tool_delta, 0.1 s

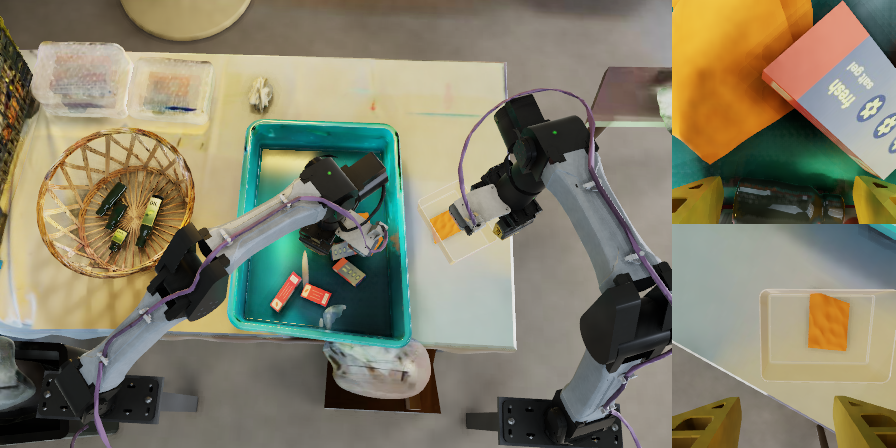R 258 962 318, -19 97 -12, -48 1 87, 43. L -14 1101 342, -3 100 5, -49 3 -87, 62. Camera 1116, 0 95 30, 100 0 0

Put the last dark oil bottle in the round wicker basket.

R500500500500500500499 L500500500500500500495
